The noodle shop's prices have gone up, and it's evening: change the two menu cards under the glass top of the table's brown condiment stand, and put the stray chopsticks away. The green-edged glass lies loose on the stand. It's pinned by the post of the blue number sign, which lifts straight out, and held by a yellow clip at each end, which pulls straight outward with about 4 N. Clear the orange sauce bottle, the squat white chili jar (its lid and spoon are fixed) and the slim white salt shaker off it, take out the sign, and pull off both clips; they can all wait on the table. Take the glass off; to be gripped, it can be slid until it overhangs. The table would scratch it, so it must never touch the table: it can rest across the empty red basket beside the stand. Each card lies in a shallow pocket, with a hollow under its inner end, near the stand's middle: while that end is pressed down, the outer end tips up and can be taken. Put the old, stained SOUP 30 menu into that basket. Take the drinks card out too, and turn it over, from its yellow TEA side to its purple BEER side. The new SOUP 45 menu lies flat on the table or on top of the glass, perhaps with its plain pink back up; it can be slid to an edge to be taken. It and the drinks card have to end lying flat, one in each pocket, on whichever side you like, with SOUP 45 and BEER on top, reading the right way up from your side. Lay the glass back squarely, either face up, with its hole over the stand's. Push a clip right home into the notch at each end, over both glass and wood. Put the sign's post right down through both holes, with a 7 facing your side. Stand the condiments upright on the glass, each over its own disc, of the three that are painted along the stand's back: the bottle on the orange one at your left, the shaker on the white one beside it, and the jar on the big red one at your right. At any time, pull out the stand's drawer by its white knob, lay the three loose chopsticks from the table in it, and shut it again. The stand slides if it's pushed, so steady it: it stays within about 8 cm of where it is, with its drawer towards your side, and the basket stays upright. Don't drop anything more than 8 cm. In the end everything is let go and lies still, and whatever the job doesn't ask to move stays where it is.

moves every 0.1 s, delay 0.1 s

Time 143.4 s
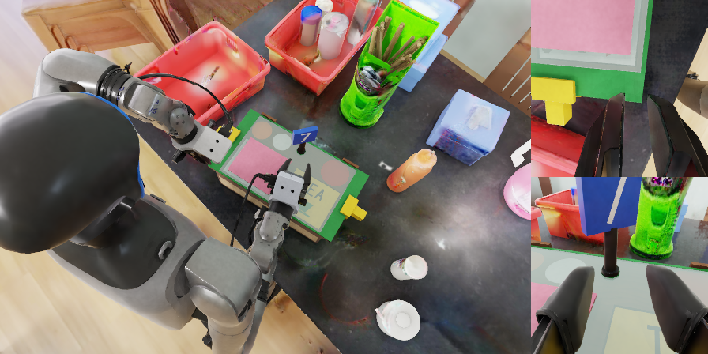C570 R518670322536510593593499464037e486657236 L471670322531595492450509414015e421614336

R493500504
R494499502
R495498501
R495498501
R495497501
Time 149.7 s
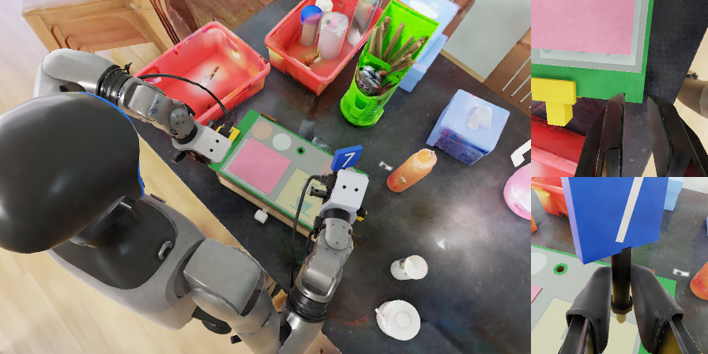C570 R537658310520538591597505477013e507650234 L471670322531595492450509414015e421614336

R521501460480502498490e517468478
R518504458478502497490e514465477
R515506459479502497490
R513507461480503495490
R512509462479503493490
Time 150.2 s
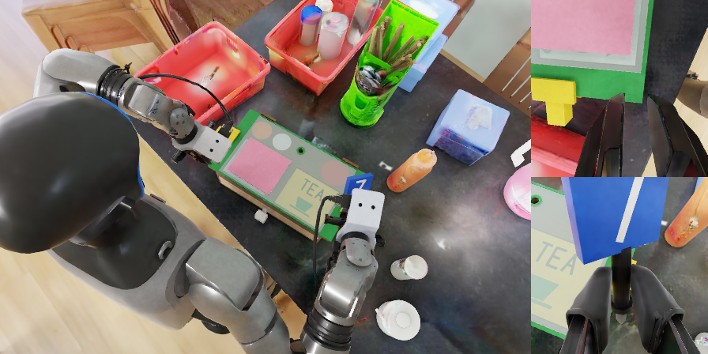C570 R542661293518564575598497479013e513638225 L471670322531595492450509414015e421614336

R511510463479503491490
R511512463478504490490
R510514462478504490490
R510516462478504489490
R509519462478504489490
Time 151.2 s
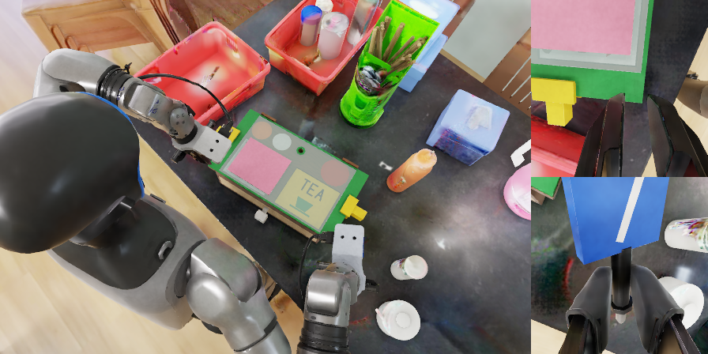C570 R541676265533591526594470485013e513626219 L471670322531595492450509414015e421614336

R507516471485503491490
R507519468483504491490e502500502
R507517470485505492490e503499502
R505519468485505493490
R505520468485505493490
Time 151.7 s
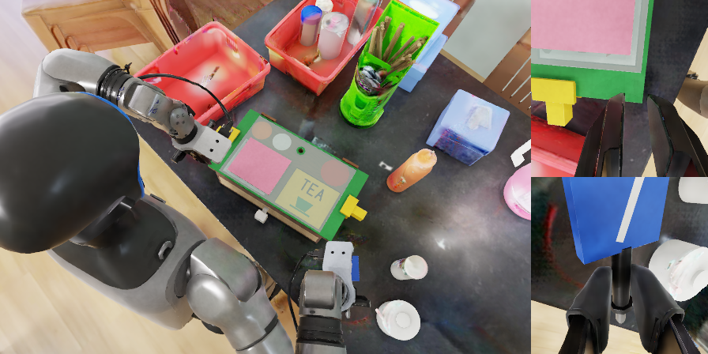C570 R541685254540591505591460490013e513627220 L471670322531595492450509414015e421614336

R505519470485504492490
R507517473487503492490
R507516479490503494490e502504504
R508514483493502495490e504501504
R505512486495502496490
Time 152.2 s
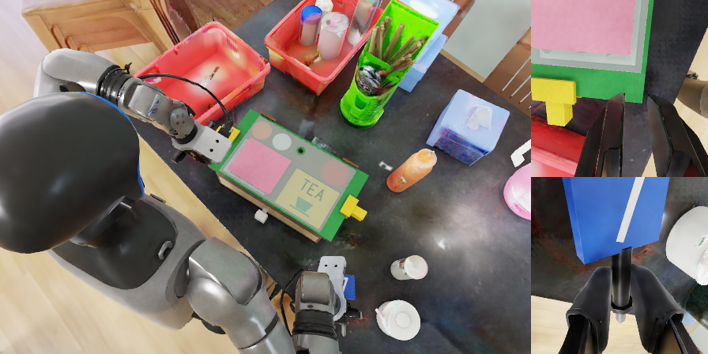C570 R540695246545589489589454493013e513632222 L471670322531595492450509414015e421614336

R504510488495502496490
R506505491496501496490
R508503491497501496490
R508503492498501496490
R508504494498500496490
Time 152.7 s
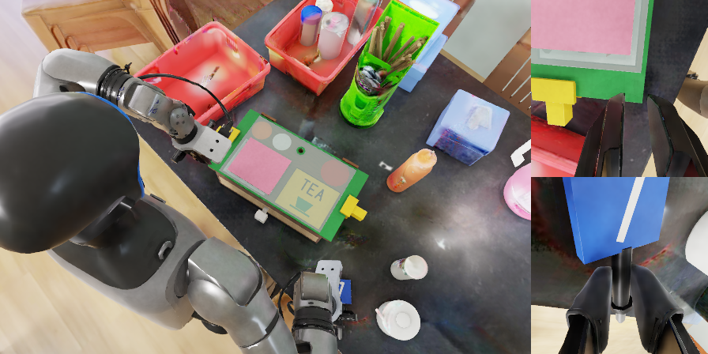C570 R539700244545588485589454493013e513634223 L471670322531595492450509414015e421614336

R507505495498500496490e504498502
R507503494498500496490e504497502
R505502493499502498490
R503501493
R503501493
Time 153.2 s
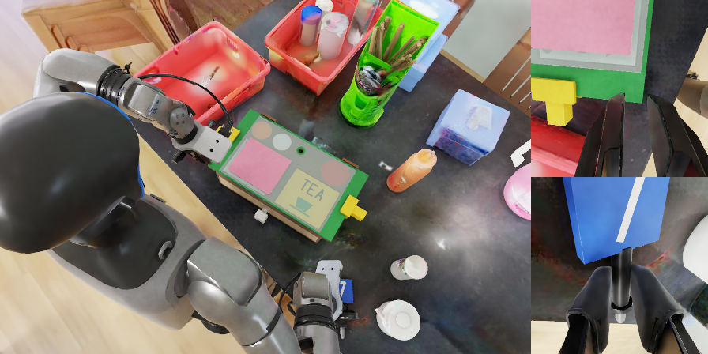C570 R541701244548587485587451496013e514634224 L471670322531595492450509414015e421614336

R502501493
R502501493
R502501493
R502501493
R502501493
R502501493
R502501493
R502501493
R502501493
R502501493
R502501493499502499519 L499494514497501498514
R502501493499502499519 L498488527494502496514
R502501493499502500515 L500489527496502496508
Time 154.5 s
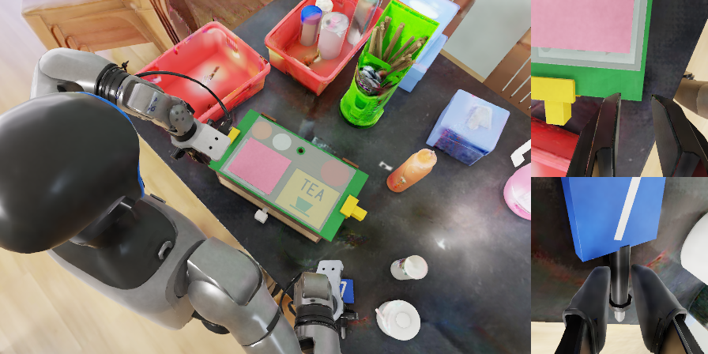C570 R542700244549586485586450496021e514634224 L470669324532594488450506414024e419613336

R494493496500503502505 L501498527495504495521
R489484497500503502500 L500504532493505495520
R485476498499502502500 L498507542493504494511
R502470508498499499500 L497515539493505494500
R511471517498497500500e516492512 L497521536494504495500
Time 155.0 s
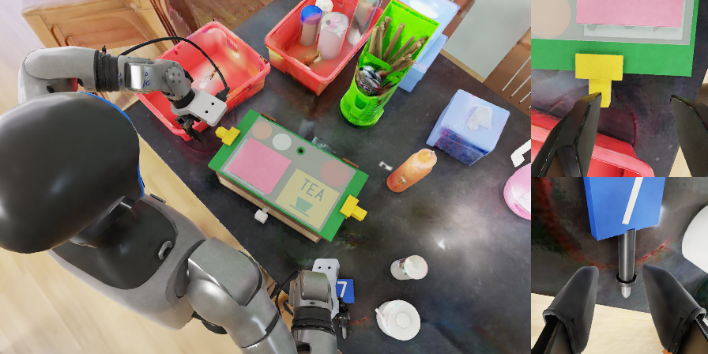C570 R538696245545588485588453494031e514633224 L470669338538590477447500415047e415613335

R512478513497497501500e519489513 L498518527496503496500
R514483514496497503500 L499508517
R518487520496496505500 L499501507
R520488518496496503500 L500499502
R518489515495496504500
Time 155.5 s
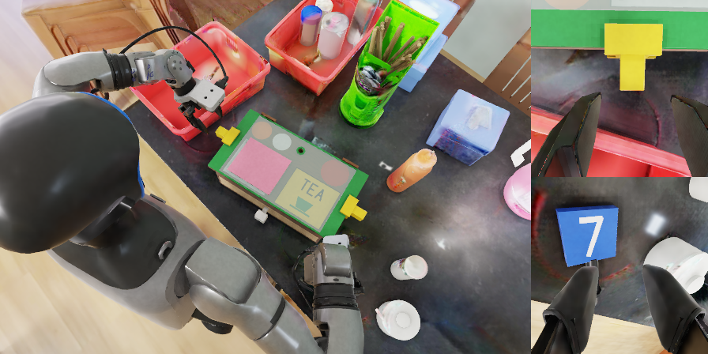C570 R543688256542590488591458503031e523629232 L470675346541586471445498417048e417619335

R519489520496495505500e520467528
R526485526496494504500e520464533
R517492514497497504500
R515494512496496505505
R520490518496494505505
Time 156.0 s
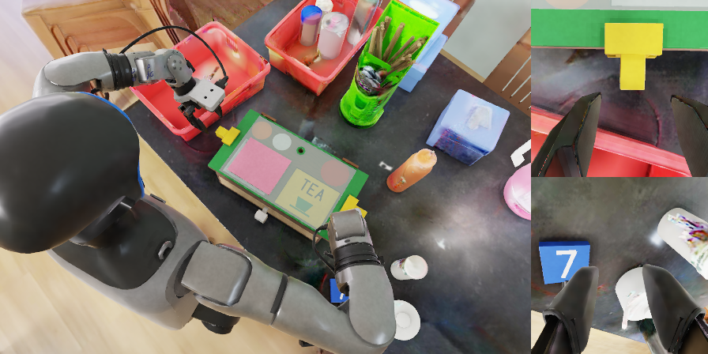C570 R549683267533594488594469514032e531619244 L470675346541586471444498417048e418619336

R528483530498491504500
R523489513496495502500
R522488512496494503500
R522485520497492506500
R524482527499490505500
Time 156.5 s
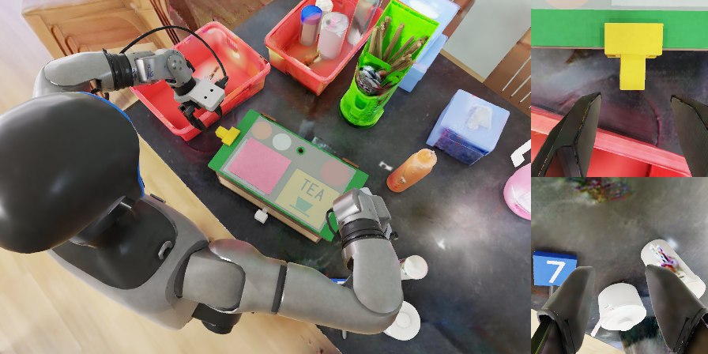C570 R554679278522597489595482526036e533615252 L470675346541586471444498417048e418619336

R521484522498488507505
R518483523499486509505
R514482525502484510506
R510484522503484511500
R503486516505484511505
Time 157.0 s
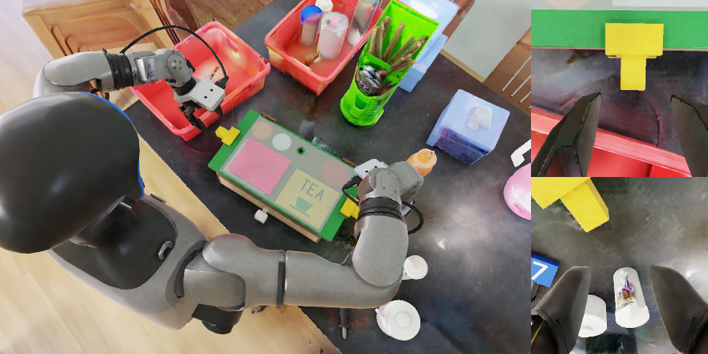C570 R558673290506599492588499547042e533614259 L470675346541586471444498417048e418618336

R499488513507483511500
R494491508509483510500
R491494506512483510500
R490497503512485508500
R491499505513487506500
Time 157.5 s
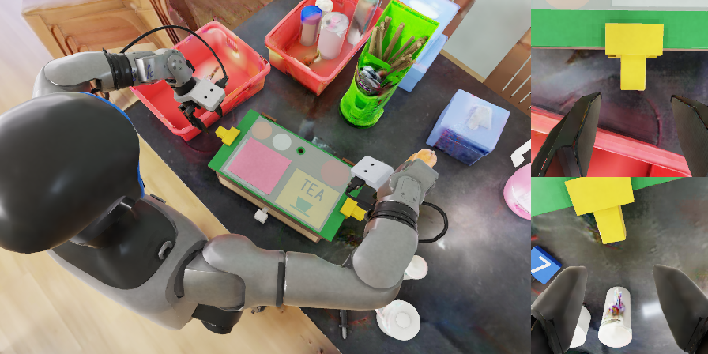C570 R554672292488599497572511568046e533613258 L470675346541586471444498417048e418618336

R493498505512490504500
R497497506510493502500
R499497506509495501500
R501498505509496500500
R502498503509496500500
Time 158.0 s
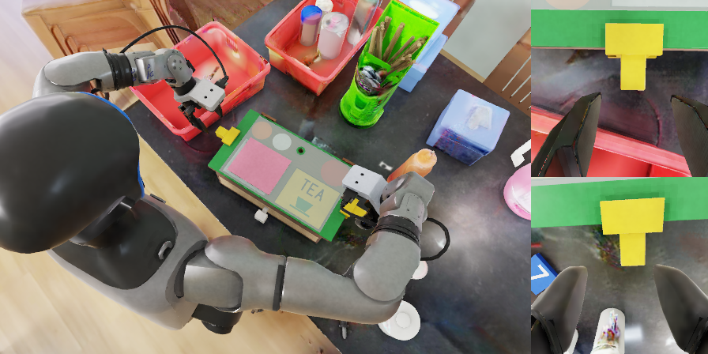C570 R550674291480598504560509579046e533613254 L470675346541586471444498417048e418618336

R502498503510495500500
R503496505508497500500
R506494506506499499500
R508493506505502498500
R507494506505502498500
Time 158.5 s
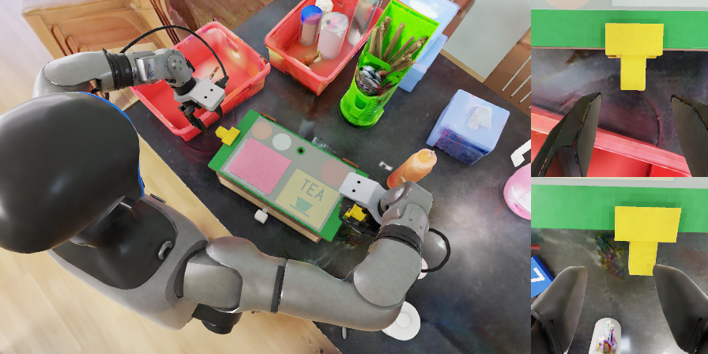C570 R548676291477597508554506584046e533612252 L470675346541586471444498417048e418618336

R507494506504502498500
R508493505504502498500
R508493505504502497500
R508493506504502497500
R508493506504503497500
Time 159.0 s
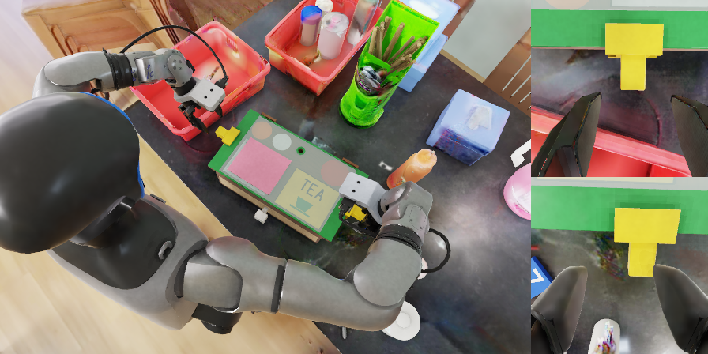C570 R548676291476597509554506584046e533613252 L470675346541586471444498417048e418618336

R509494505504503497500
R508494505504502498500
R508493505504502498500
R508493505504503498500
R507494505503503498500
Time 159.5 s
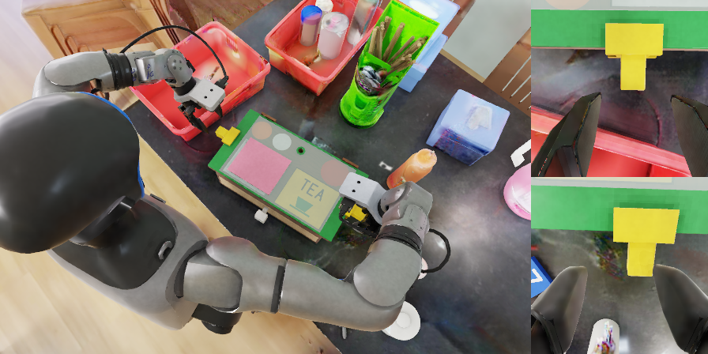C570 R548676291476597509554505584046e533613252 L470675346541586471444498417048e418619336

R507494505503503498500
R511498510506504497500 L504505497500500499500
R513501514508505497500 L507510495499500498500
R514500514508505496500 L506510496
R512500510506504497500 L504510498
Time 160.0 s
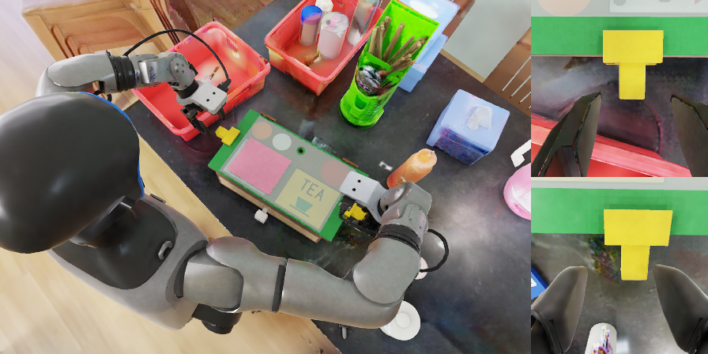C570 R549677293477597512556503583046e533614253 L471677345542586470444498417048e419620336

R509502508504503497500 L503508498
R508503507504503497500 L503509497
R509500505504503497500 L501507498
R509500504503503497500 L501507499
R508501505503502497500 L501508498
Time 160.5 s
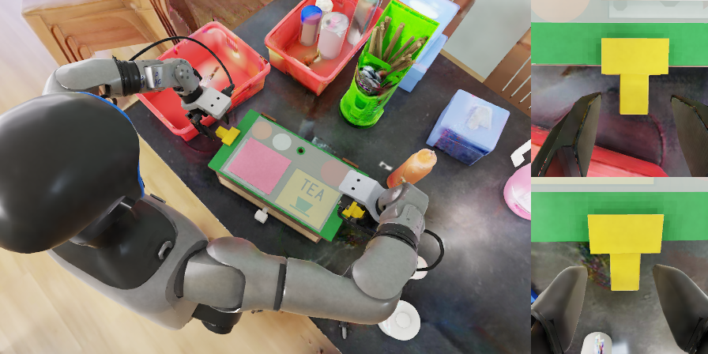C570 R549680294477596515557501582046e533616254 L473679344542585470444499417048e420622335

R507503505503502497500 L502509498
R508501503502502497500 L501507498
R509499503502502497461 L500505499500499500460
R510497503502503497461 L499503500500499500460
R510496503503503497475 L498502499500499500474
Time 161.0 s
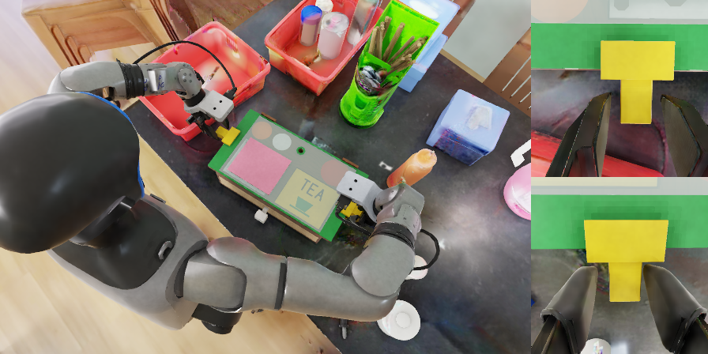C570 R548682295477596514557501582026e533617255 L474681344543585470444499417027e421623335

R509495503503502497488 L498502499499499501488
R509495503503502497488 L498502499499499501488
R509495503503502497488 L498502500499499501488
R509495502503503497490 L499502499
R509495502503502497490 L498502499
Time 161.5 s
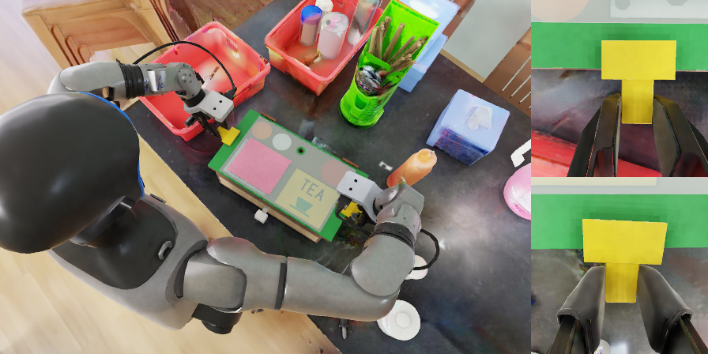C570 R548682295477596515557501582020e533617255 L474681344543585471445499417020e421623335

R509495503502502497490 L498502499
R509495502502503497490 L498502499
R509495502502503497490 L498502500
R509495503503503497490 L498502500
R509495503503502498490 L498502500
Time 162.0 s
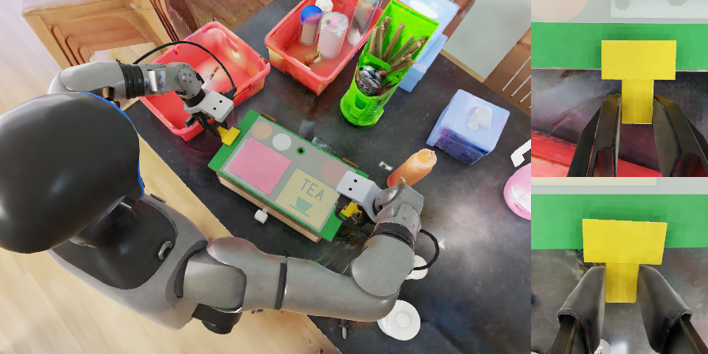C570 R548682295478596515557501582020e533617255 L474681344543585471445499417020e421623335

R509495503503502498490 L498502499
R509495502502502497490 L498502499
R509495502502503497490 L498502500
R509495503502503497490 L498502500
R509495503503503497490 L498502500
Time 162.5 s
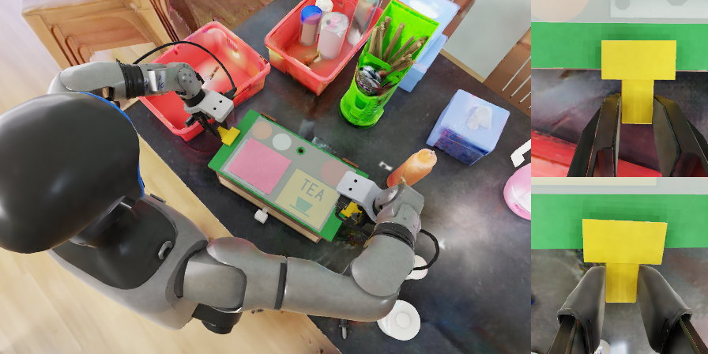C570 R548682295477596515557501582020e533617255 L474681344543585471445499417020e421623335

R509495503503502497490 L498502499
R516495497501504496490 L499502499
R523495491500505495490 L499502499
R528495488500505495490 L498502500
R532495486500506495490 L498502499
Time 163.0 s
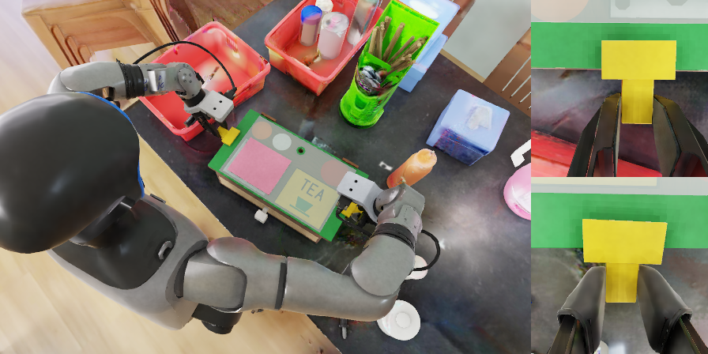C570 R549682295476596515555500583020e533618255 L474681343543585471444499417020e421623335

R533495484500506494490 L498501500
R530494485499507494490 L496501503
R530494484499507494490 L495501505
R530495484499507494490 L494501506501497501490
R531494483499507494490 L494501507501497502490
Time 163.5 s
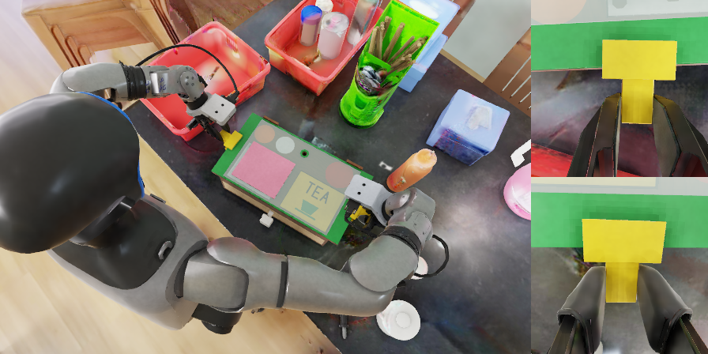C570 R552682294474595517553500585020e533620256 L476681341543584468442499419019e422623335

R532494482499508494490 L494501507501497502490
R527495486500506495490 L499500502
R516495495503502498490
R512494498503502498490
R511493500503502497490
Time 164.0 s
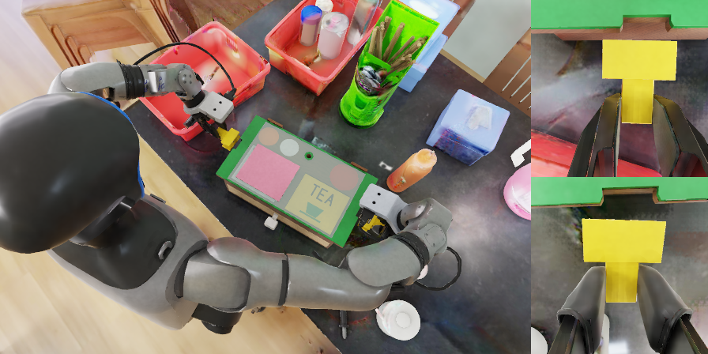C570 R559683288477596515557501582020e533622258 L474682343542586471445498416019e421623335

R509494502503502497490
R509494502502502497490
R508494502502503497490
R508494501503503498490
R508495501503503498490
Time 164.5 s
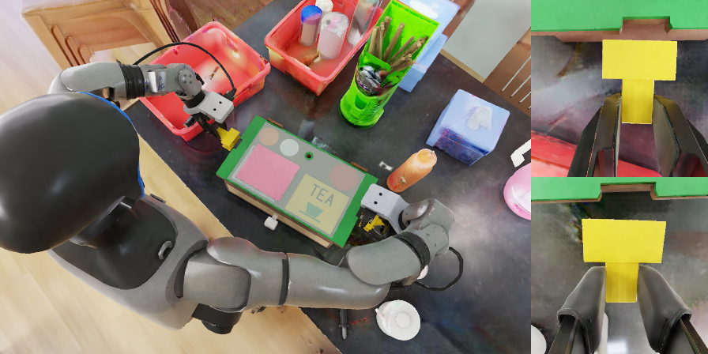C570 R559682288478596515556501583020e533622259 L474682343542586470445498417019e421623335

R509495500502503497490
R507495501502502498490
R507495501502502498490
R509495500503503497490
R508495501503503497490
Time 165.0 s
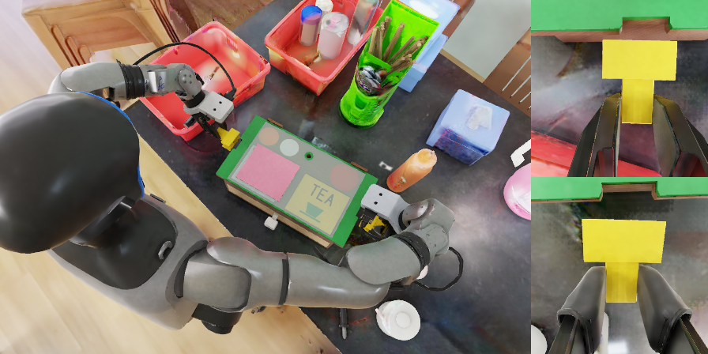C570 R559682288477596514556501583020e533622259 L474682343542586470445498417019e421623335

R508495501503502497490
R509494500502503497490
R509494500502503497490
R509494500502503497490
R509494500502503497490
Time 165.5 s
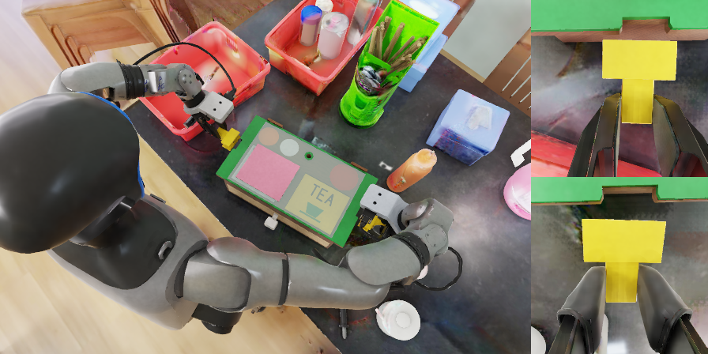C570 R559682288477596515556501583020e533622258 L474682343542586470445498417019e421623335

R509494500502503497490
R509483500502503497490
R509471500502503497490
R497471507502501498490
R484478516502499499490
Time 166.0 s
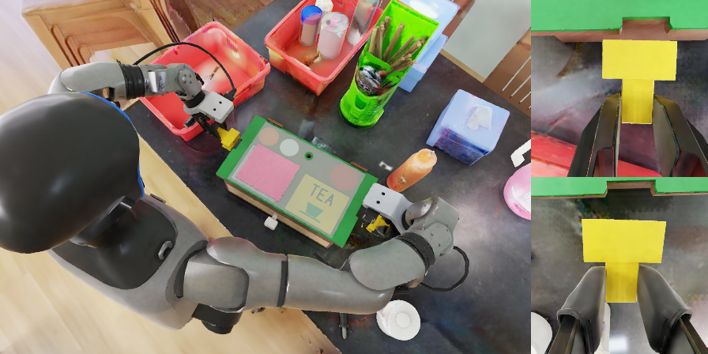C570 R560678287479597513556501583020e533619257 L474682343542586470445498417019e421623335

R477490519501497500490
R478498519500497499490
R489505511
R499509505500501498490
R503509500500502499490
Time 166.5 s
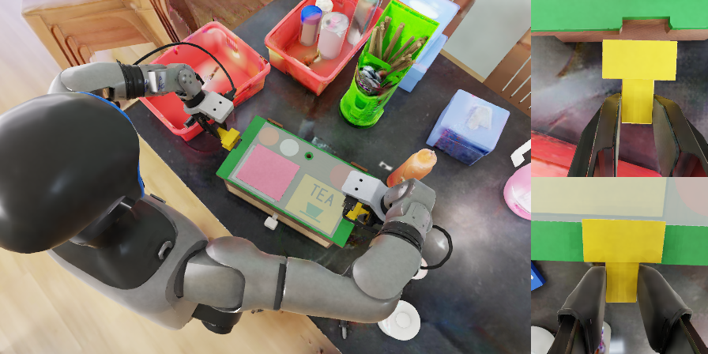C570 R549677293475597509551505586020e533615255 L474682343542586470445498417019e421623335

R502511497499501500490
R501511497 L495502503501497501490
R501510498 L491504506501495502490
R501509499 L490505506501494502490
R502509499 L491504504
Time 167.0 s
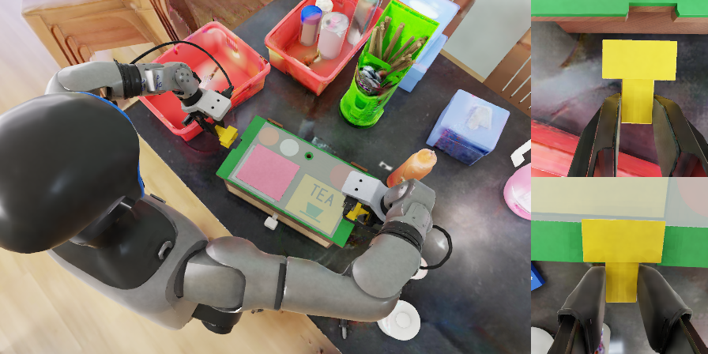C570 R549677293475596509550506586020e533616255 L472682345542587473448499415019e420623335

R502509499 L491502502499500500490
R502509498 L491501501
R502509498 L491501501498502499490
R501509499 L491501502
R501509499 L492501501
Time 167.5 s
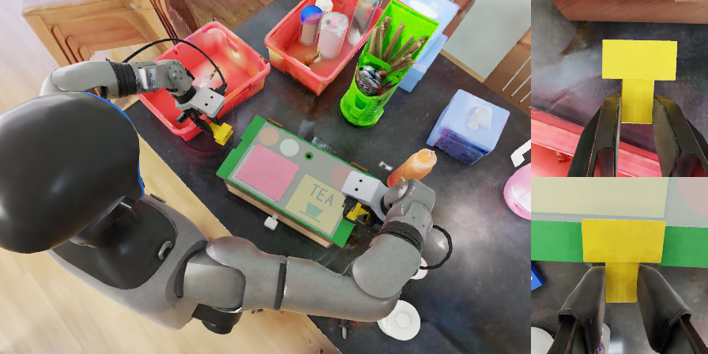C570 R549677293475596508550506586020e533616255 L469682347543586473448499414019e418623335

R501509499 L495501501
R502509499 L497502499
R502509499 L498502499
R502509499 L498502498
R501509499 L498502499
R501509499 L498502499
R502509499 L498502499
R502509499 L499503498
R502509499 L499503498
R502509498 L498502499
R502509498 L498502498
R501509499 L499503499
R501509499 L499503499
R501495499 L497493493499495499490
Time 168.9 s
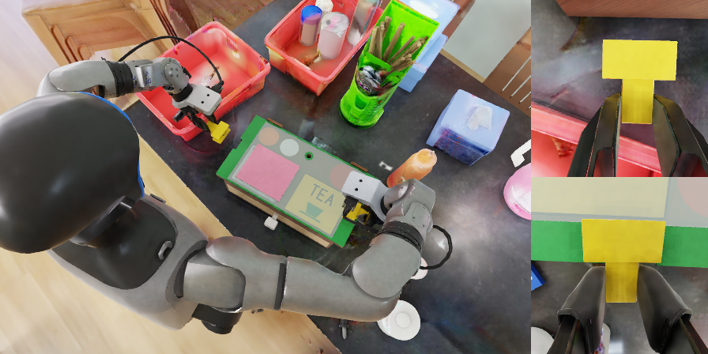C570 R549677293475596508550506586020e533615255 L468682348544586472448499415019e416622335

R501481500500501500490 L496483485498490498490
R507479501501508501490 L495477477497484497490
R518478509505516500490 L496477472496482497490
R527483511507524500490 L492486470496480498490
R531488509507526499490 L490493470496480499490
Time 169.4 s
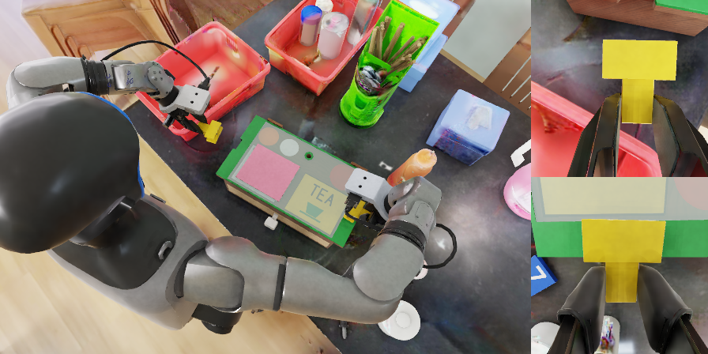C570 R550673292473596508557509582020e533614255 L464674343550585482467500406019e407616332

R531494505506527499490 L488507470496479500490
R531496503506527499490 L486517471497479502490
R529498501505526499490 L488527473498481502490
R527500499505524498490 L489531475499482503490
R523499498504520498490 L492529480499486502490
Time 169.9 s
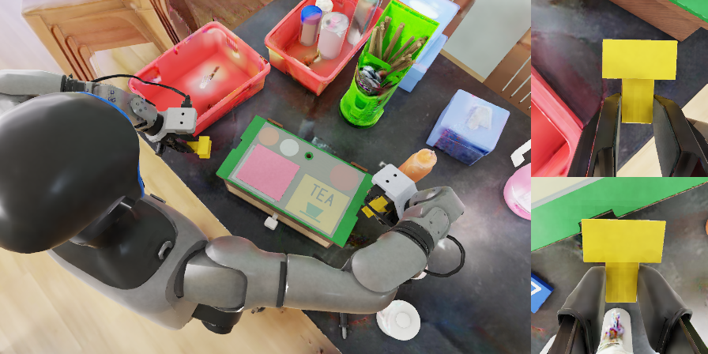C570 R560674292477595519581508558020e533617257 L458679332553585498498498400019e399617328

R521503496503521497490 L495531480499488502490e499525495
R522506495503523497490 L495535481500488503490e501531494
R518504496503518498490 L497526486500491502490
R517507495502519497490 L498524496502495501490
R516512493501523497490 L499529496501497501490
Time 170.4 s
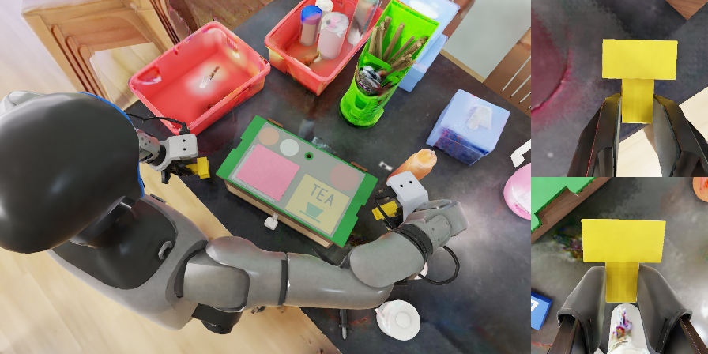C570 R565678290483596524593508535020e533620259 L456692325549587506516498401019e399627326

R512518493500526496490 L498531494
R509520494500527496490 L495526495
R502523496499527495490 L495515496
R498523498499526495490 L496508494
R498514500500518496490 L493508491498501503490
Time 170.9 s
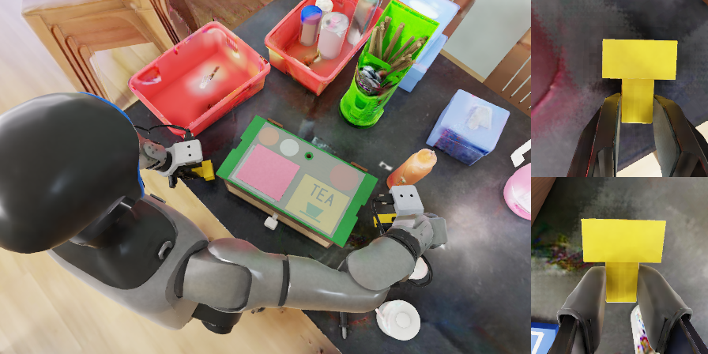C570 R565690287494597524600505502020e533624257 L457700326551586510519500402019e401633325

R501512502501512497490 L493508491498501503490
R504511501501509496490 L493508491498501503490
R505512500501508496490 L493508491498501503490
R507509498500507496490 L493507490498501503490
R507507500501506497490 L492507490498501503490
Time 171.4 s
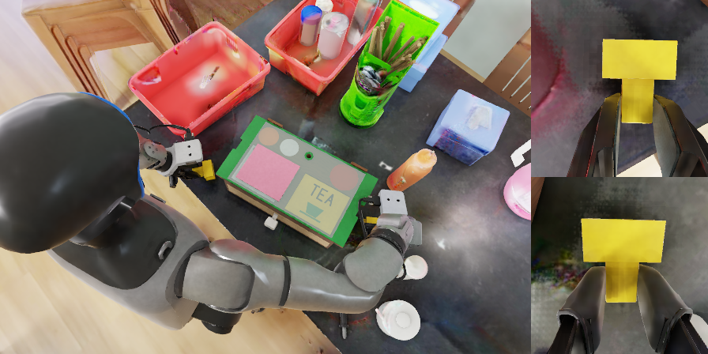C570 R561698287498597522599504489020e532627257 L458700327551585510519500402019e401633325

R509502498501506496490 L492507490498501503490
R511501498501505496490 L492508490498501503490
R510501499501503497490 L492508490498501503490
R511502499501503497490 L492507490498501503490
R509505498500502497490 L492507490498502504490
